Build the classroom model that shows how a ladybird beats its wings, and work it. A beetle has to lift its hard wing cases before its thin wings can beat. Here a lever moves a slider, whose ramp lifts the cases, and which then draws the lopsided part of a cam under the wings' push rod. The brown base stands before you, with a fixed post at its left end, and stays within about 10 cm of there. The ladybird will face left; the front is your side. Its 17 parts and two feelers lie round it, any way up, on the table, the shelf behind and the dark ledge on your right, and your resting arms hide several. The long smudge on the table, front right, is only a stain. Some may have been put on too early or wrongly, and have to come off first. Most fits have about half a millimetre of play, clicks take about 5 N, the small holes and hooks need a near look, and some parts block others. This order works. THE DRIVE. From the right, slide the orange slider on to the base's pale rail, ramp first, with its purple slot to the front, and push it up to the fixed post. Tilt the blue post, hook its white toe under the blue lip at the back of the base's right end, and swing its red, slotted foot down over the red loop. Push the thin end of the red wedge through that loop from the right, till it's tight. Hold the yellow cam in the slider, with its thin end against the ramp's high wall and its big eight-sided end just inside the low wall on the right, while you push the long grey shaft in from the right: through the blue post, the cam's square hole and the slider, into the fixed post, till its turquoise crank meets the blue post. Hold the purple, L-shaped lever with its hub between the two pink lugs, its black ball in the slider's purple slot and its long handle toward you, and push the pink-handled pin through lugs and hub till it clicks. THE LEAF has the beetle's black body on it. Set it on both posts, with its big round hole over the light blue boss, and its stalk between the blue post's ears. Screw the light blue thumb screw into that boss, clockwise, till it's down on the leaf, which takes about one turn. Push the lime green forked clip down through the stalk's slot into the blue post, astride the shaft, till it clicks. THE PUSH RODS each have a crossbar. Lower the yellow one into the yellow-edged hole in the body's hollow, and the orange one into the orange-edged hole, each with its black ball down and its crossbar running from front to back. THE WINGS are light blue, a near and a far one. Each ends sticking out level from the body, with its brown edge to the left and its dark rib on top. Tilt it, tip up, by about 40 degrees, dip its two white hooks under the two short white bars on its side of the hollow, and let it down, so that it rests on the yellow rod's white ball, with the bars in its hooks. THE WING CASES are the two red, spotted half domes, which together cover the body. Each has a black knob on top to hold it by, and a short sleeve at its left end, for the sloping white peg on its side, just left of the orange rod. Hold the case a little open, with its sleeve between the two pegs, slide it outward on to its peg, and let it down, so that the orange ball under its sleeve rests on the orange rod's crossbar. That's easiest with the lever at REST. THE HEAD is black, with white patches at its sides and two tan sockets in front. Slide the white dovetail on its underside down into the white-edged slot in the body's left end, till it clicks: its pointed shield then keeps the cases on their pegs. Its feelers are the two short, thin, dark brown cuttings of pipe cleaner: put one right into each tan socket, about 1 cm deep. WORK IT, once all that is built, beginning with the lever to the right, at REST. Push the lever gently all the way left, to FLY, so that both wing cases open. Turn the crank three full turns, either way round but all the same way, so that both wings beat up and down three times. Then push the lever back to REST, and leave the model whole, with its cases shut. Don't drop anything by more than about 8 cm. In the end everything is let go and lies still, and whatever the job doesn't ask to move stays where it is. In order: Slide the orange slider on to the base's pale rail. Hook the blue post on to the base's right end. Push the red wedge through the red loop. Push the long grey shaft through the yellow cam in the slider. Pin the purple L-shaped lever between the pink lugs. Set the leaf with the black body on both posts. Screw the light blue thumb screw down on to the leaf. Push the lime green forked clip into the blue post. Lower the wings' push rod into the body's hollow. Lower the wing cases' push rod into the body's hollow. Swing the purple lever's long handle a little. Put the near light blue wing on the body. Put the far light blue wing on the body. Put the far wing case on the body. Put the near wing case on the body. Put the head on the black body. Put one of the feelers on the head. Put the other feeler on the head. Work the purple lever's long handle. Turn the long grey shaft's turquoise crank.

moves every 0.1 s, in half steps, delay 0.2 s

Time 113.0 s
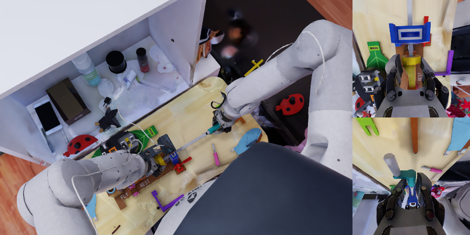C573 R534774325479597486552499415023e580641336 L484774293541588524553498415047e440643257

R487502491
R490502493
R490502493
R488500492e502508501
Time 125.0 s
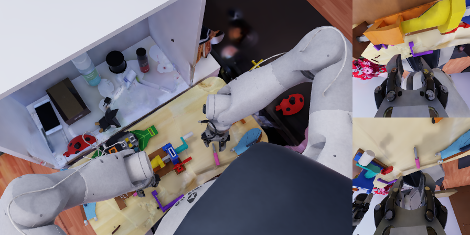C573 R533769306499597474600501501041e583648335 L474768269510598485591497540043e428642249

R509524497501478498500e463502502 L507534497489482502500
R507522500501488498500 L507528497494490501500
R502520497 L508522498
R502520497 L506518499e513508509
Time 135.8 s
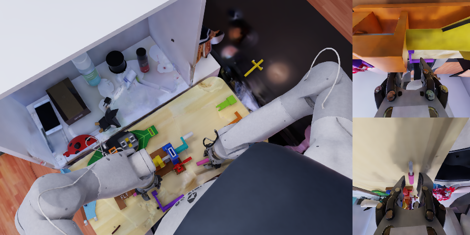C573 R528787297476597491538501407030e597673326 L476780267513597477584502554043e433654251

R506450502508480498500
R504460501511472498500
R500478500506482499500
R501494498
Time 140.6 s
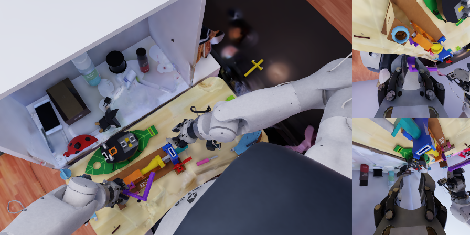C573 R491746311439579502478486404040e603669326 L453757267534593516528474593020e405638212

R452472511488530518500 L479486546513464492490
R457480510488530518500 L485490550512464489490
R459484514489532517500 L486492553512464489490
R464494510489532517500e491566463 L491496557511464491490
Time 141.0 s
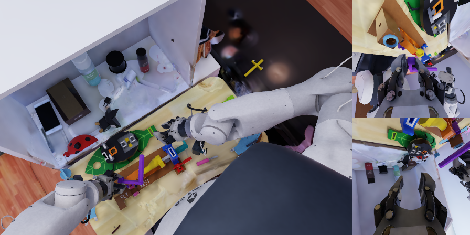C573 R481739313431572510460475412040e601677323 L449754276534588533501465594020e404640206

R466498508488530518500e493576450 L495500557511464491490
R467516507489524512500 L505504561514466490490
R462528510494514506500 L509506562512466489490
R476518508498506503500 L513508557508470491490
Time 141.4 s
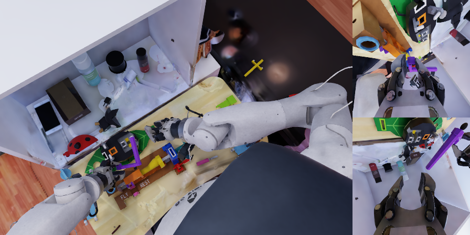C573 R474738316427565520446463424040e598688317 L447753287529582549474458587020e404645206

R492506504e501528474 L513508549509476494490
Re507528471 L512506539509480494490
L509506526505486496490
L507504522502492497490
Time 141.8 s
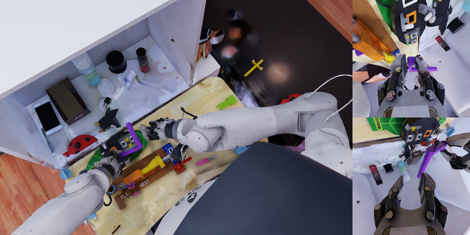C573 R470741317426563523444461427040e595693314 L449755298523577559454455576020e406651210

L507504522502494497490
Re504524472 L506502521
Re506528466 L506502516503496499490
L503502517
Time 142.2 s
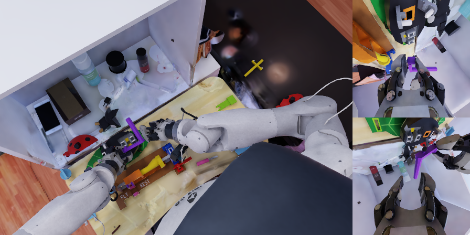C573 R470741317426563523444461427040e595695312 L451756302521576562449455573020e407654212

L506504513501496498490
L504502515503494499490
Re504522472 L504500512
Re503520473 L503500507
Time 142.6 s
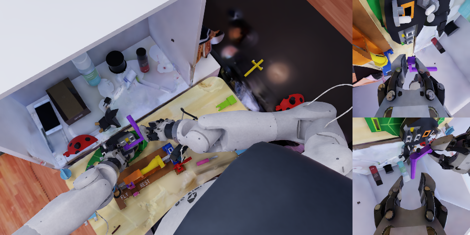C573 R470741317426563523444460428040e596698308 L452757304519575563446454571020e408656214

L499498504
L498498503
L499498504
L499498504
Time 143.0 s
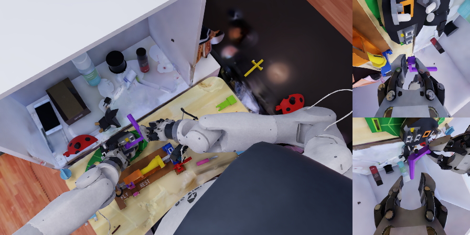C573 R470741317426563522444460428040e596700306 L452757305519575564446454570020e409657215

hold
hold
hold
hold
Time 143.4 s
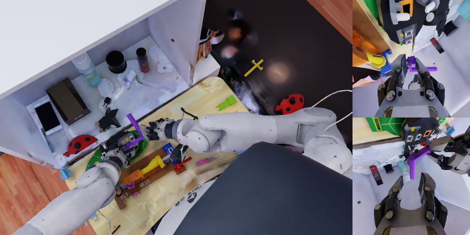C573 R470741317426563523444460428040e596700305 L452757306519574564446453570020e409657215

R487510501
R476520503
R481518504
R485514504e484516484
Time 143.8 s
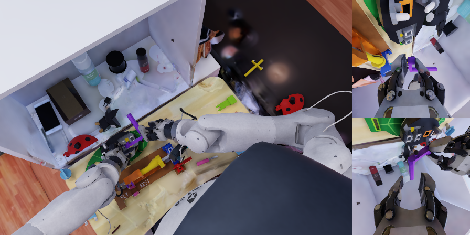C573 R469742317426563523444460427040e595701305 L452757306519574564446453570020e409657215

R484514506e483518482
R487516506498502499500
R490514508
R489510505
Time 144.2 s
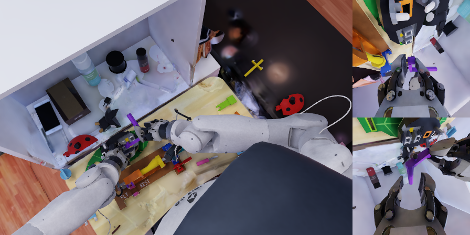C573 R465745317426563523444460427040e591704303 L452757306519574564446453570020e409657215

R491508503
R491508503
R489510505
R492506504
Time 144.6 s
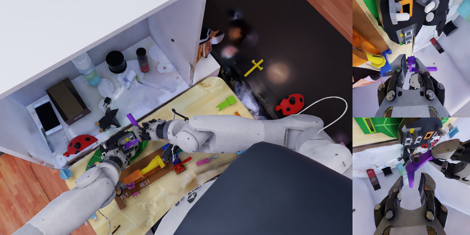C573 R463747318426564523443460428040e589705302 L452757306519574564446453570020e409657215

R498502503
hold
R499500502502502501460
R499500502502502501460
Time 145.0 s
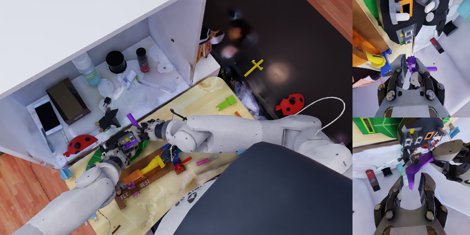C573 R462748318426564523443460428040e588705302 L452757306519574564446453570020e409657215

R500500500500500500473
R500500500500500500485
R500502500500500500485
R500502500500500500485
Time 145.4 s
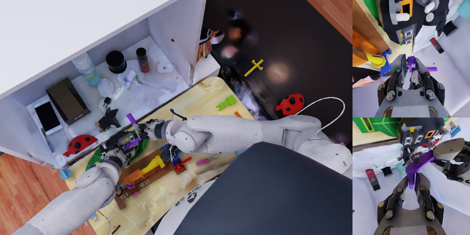C573 R462748319426563524443461428016e588705302 L452757306519574564445453570020e409657215

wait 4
L500500500500500500514
L500500500500500500508
L496484485500500500507
R500496500 L493468471
R500496500 L488460463
L490458462
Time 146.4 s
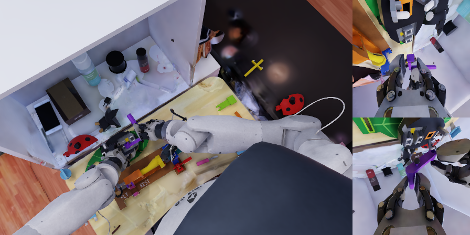C573 R462749319426563524443461428016e588705302 L452755304519574565445453570028e408655213

L493476474
L498492489
L499502494
L498502496
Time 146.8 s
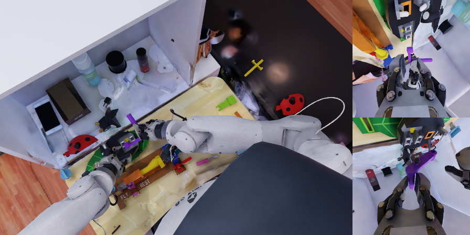C573 R462748319426563524443461428016e588705302 L450748299519574565445453569028e405650207

L498502496
L498502496
L498502496
hold
hold
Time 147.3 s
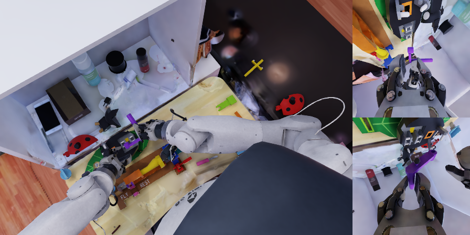C573 R462748319426563524443460428016e588705302 L450748299519574564445453569028e405650207

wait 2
R509488516496506499490
R519476529491510499490
R528460548484518502490
R534452554480524501490
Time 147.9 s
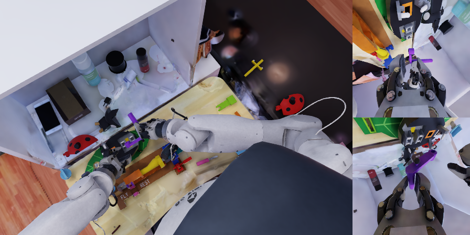C573 R463747320427564524441459430016e588705302 L450748298519574564445453570028e405650207

R538448559480526501490e510510478
R536448558480526501490e502518472
R534450557478528504490
R533448558479528503490
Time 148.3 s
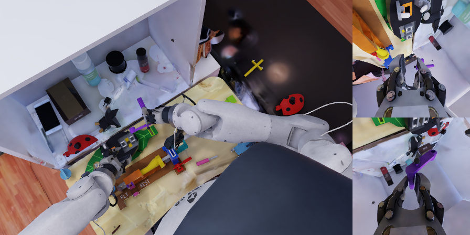C573 R471739331432569526431451447016e591705301 L450748298519574564445453570028e405650207

R536448558479528503490
R534446561479526503490e478510493
R535448562480526501490e434542448
R533448558479528503490
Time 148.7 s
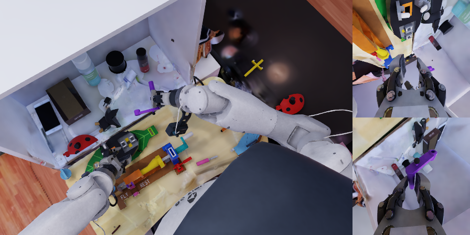C573 R478729342437573527423444471016e589706300 L450748298519574564445453570028e405650207

R529460546478524504490
R524464543485518504490
R512480525493510503490
R501490510
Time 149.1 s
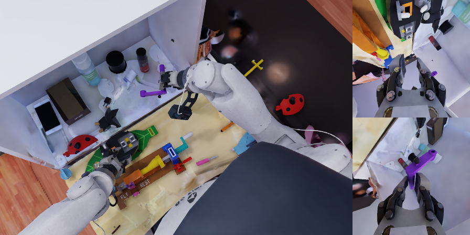C573 R485721352441576527419441491016e578712293 L450748298519574564445453570028e405650207

hold
hold
hold
Le502520479
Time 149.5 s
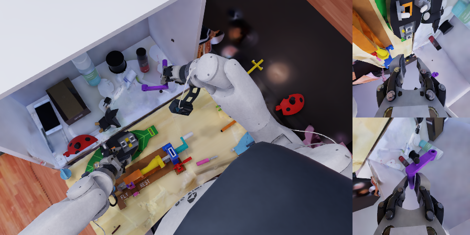C573 R486719354441576528420440494016e575712293 L450748298519574564445453570028e405651206

Le505542460
Le510554449
Le514558447
L496500499e520562446
L492504494e525566442
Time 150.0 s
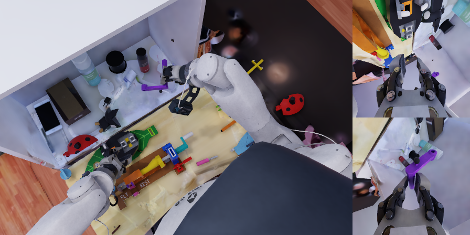C573 R486719354441576528420440494016e575712293 L451748299519574564446453570028e406657200

L487504494e522552452
L484504494
L484504494
L486504496
